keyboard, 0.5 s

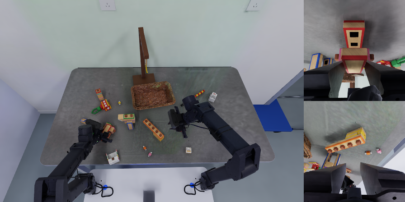R 107 792 362, -59 81 0, 21 16 -96, 25. L -272 898 377, 28 70 66, -93 1 38, 31. Camera 955, 1 83 56, 100 -1 0

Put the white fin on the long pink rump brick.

R> d54 f29 s32 k3 e8 l8 x1 L> x31
